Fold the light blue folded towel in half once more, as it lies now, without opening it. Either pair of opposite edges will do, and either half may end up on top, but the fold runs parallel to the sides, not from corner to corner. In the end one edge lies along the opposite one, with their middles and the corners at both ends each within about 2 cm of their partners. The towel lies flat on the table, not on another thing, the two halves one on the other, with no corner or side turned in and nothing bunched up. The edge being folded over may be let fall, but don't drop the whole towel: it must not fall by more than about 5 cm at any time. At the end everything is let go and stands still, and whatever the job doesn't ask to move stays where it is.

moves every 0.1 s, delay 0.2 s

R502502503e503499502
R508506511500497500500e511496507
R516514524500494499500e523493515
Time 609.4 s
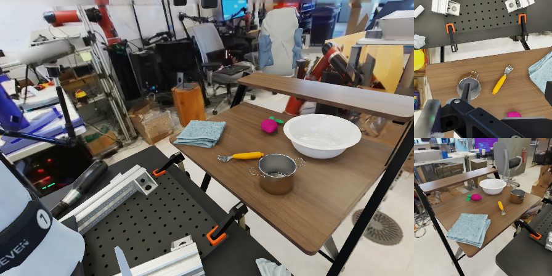C532 R495504332486599507450487586088e400423272

R526524540500491498500e538490526
R534535557501487498500e554489539
R539548571501484499500e567491551
R540561582501482500500e577496563
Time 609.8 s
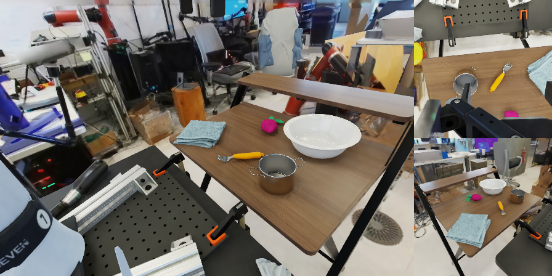C532 R499509340488599506444488582088e407422277

R537575591501481501500e583504572
R532587596502479501500e585515579
R523597598503479501500e583526582
R516571571502485501500e560523560
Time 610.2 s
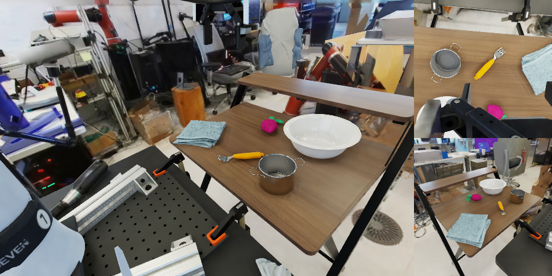C532 R508529364489599504430489570088e425422292

R509575568503485501500e554531560
R503579569504484501500e549538560
R494590573505483501500e547546564
R486599571505484502500e544553565
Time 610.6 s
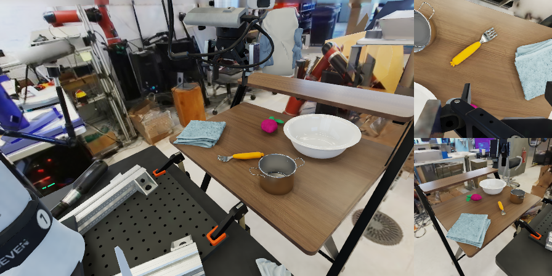C532 R509554385487599504419487557088e443430312

R481598563505486502500e539556561
R482586551505488501500e531553551
R487567539504491501500e522544538
R493543528504494501500e514531525
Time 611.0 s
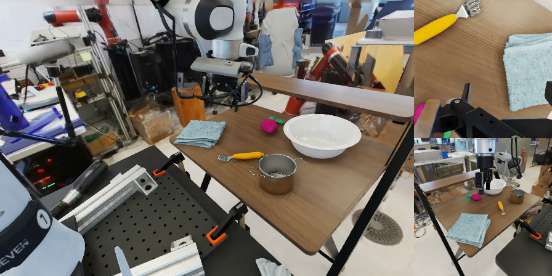C532 R501583403484599504411484543088e454442328

R500520519503496500500e508517513
R505505513503498500500
R506497509503499499500
R505496507
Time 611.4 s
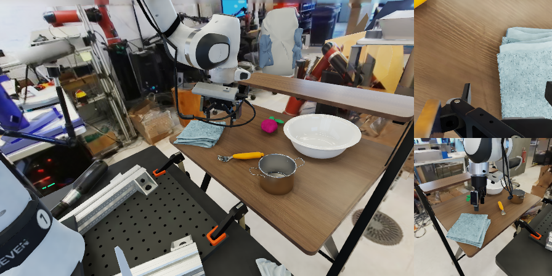C532 R498595408483598505410483539088e458451335

R503497505
R502497504
R502498503
R501498502
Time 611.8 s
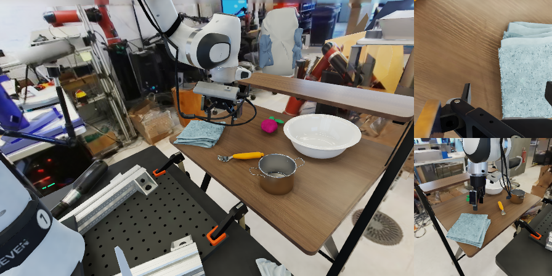C532 R499595409484599506409483538088e458451336

hold
hold
hold
hold
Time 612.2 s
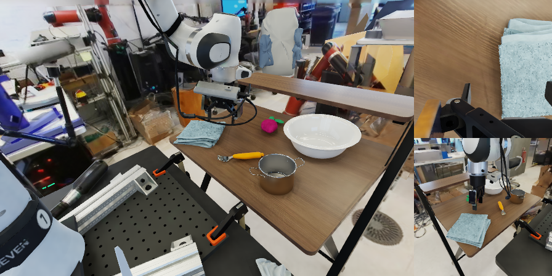C532 R499594410484598507409483538088e458451336

hold
hold
R496508499500500500460
R494517498500500500460
R491526499500500500460
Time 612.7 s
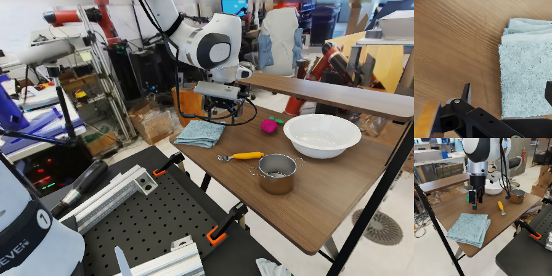C532 R499594410484598507409482538086e458451336

R490533500500500500460
R491530500499500500464
R494525501499500500474
R497516501499500500481
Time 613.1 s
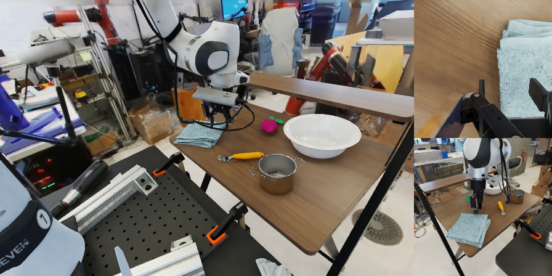C532 R497601410483598507409482538048e459454337

R499509503500500500491
R501506503500500500484
R501506503500500500485
R501507502500500500474
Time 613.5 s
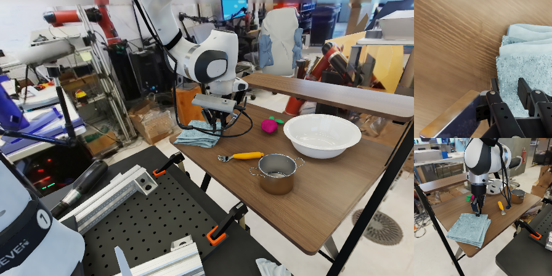C532 R496604409483598507409482538026e460456338

R501507502500499500484
R500507501500499500487
R500506501499500500491
R501492500499500498491
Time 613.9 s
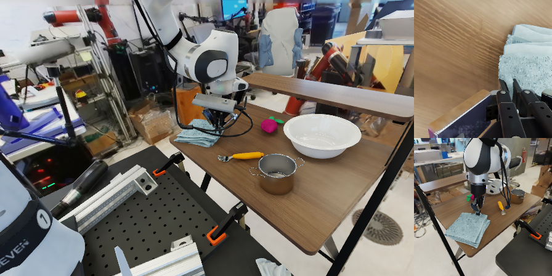C532 R496604410483598507409482538010e460456338

R503478499498500496491
R502464499496500492491
R500452498494500489491
R497458495494501491491
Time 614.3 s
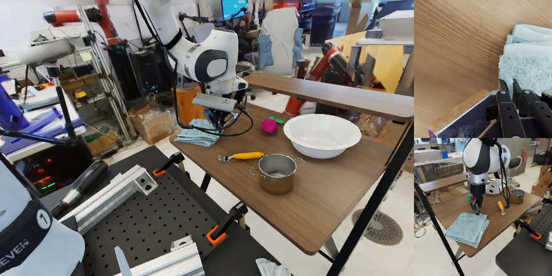C532 R497602411485599507409483537009e458455339

R494469490495501494491
R495481484495501497491
R498489481495501499491
R499491482496502499491
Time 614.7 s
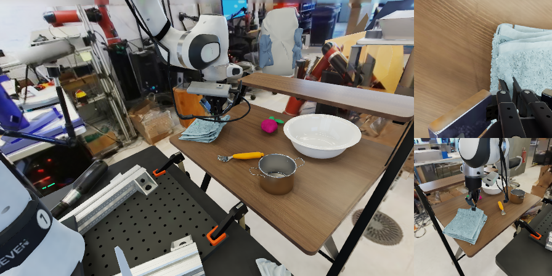C532 R496594414492599506407490537009e453450339

R498491484496501499491
R497490488497501499491
R497491493
R497494497
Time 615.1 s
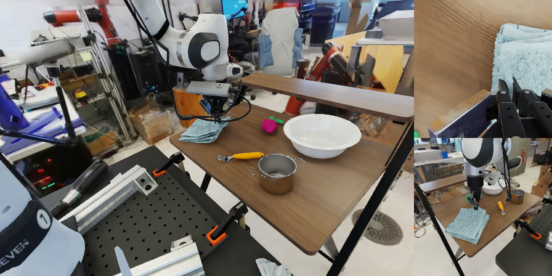C532 R497593411493600504408492538009e452449338

R498498499
hold
R501503501
R502503501
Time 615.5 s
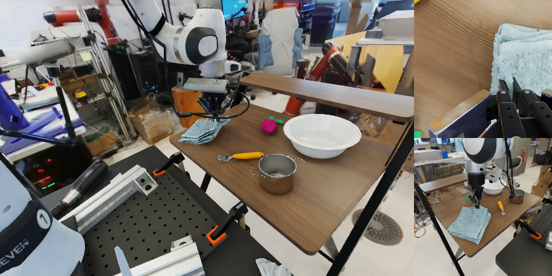C532 R496591410493600503408493538009e451447337

R502502502
R502502502
R501502502
R501502502
R501502502
R501502502
R495490505498500496491
R488478508496500491491
R475472513495500487491
R464468516495500486491
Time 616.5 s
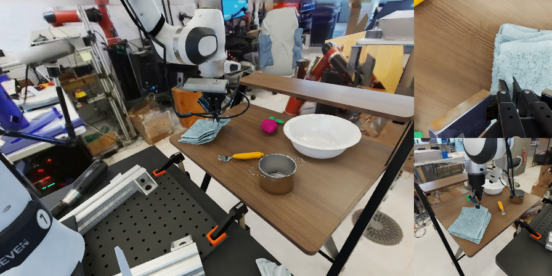C532 R496590410497600501408497538009e448446337

R468475509496501490491
R466483506496501490491
R467489504495501489491
R471493502495501490491
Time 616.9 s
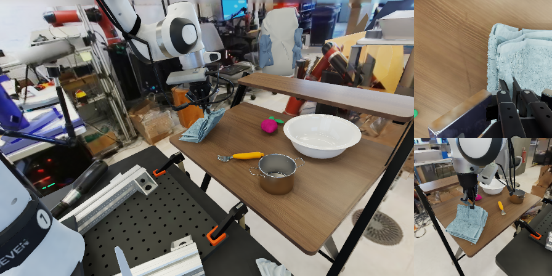C532 R486584417510599496408511537009e438443340

R466498506495501489491
R463503508494502487491
R469505507495502489491
R469512510495501488491
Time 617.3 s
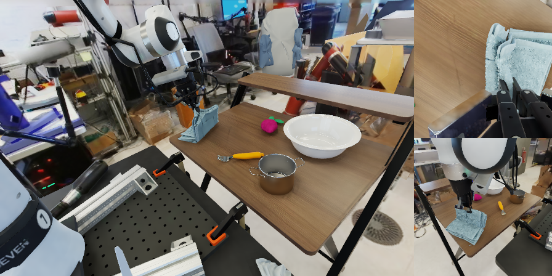C532 R476583419522597491410524536009e430443342

R471518512494501487491
R481516511495501490491
R481521514495501490491
R481524515496501489491
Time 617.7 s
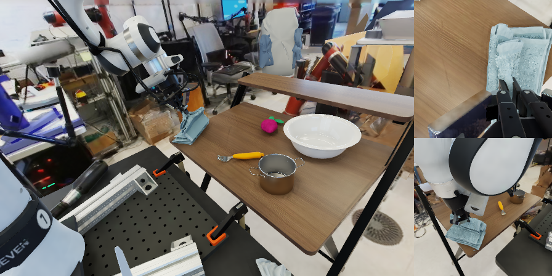C532 R465586421533593486413536535009e421446346

R484524514495501488491
R484524514495500488491
R488518512497500492527
R493515509498501495527
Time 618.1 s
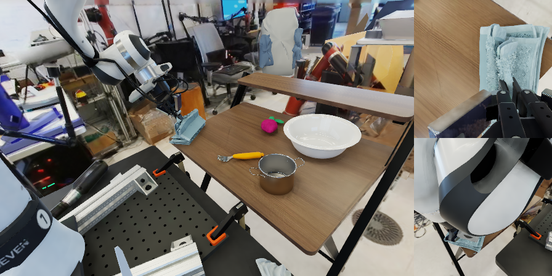C532 R459592424542589483418546533009e414451351

R497506507500501499539
R497495507501501502529
R492479508502501506538
R487466507503501510529
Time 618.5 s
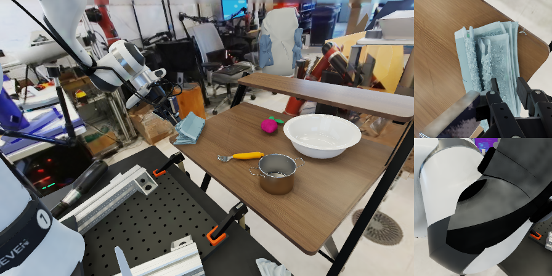C532 R456595426545587482419548533038e411454353

R485449505505501515540
R484436501505500519533
R486449494504499516524
R488466489502499512515
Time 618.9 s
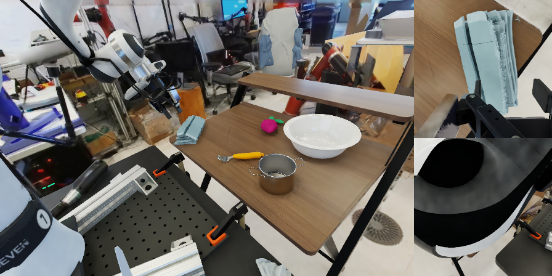C532 R455584431538592487416540537074e414450349

R488486487500499508506
R487498488498499506500
R487502491498499505500
R489501493498499505500
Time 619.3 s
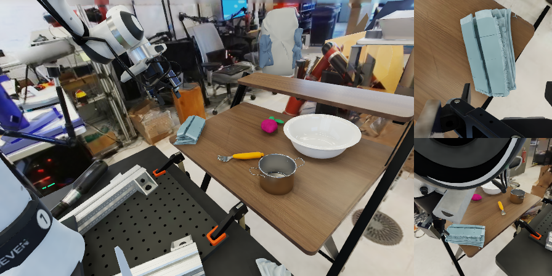C532 R454576430532594489414534537088e417443343

R493499495499499504500
R497497496
R500496497
R500497498
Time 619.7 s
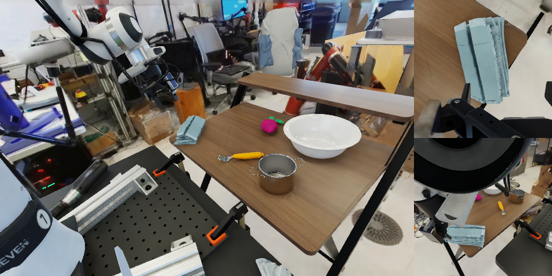C532 R452577429529595488412531536088e417442343

hold
hold
hold
hold
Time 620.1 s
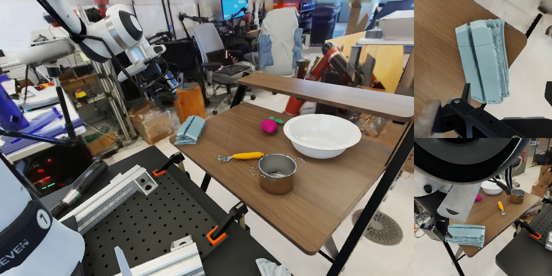C532 R452576428528595488412530536088e418441342

hold
hold
hold
hold
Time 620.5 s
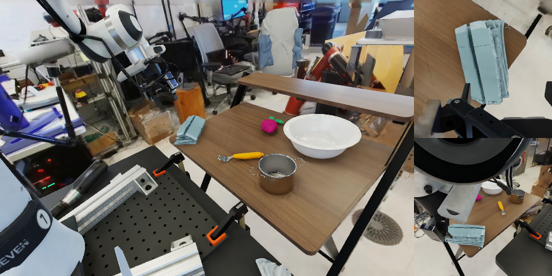C532 R452576428528595488412530536088e418441342

hold
hold
hold
hold
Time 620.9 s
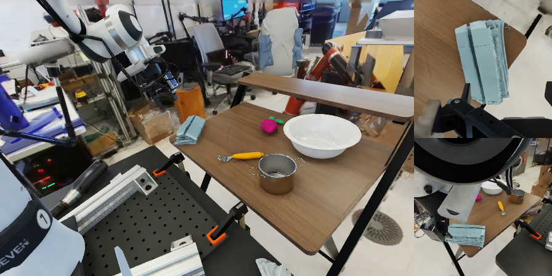C532 R452576428528595488412530536088e418441342

hold
hold
hold
hold
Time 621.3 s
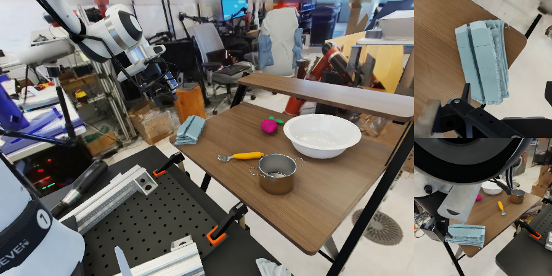C532 R452576428528595488412530536088e418441342

done
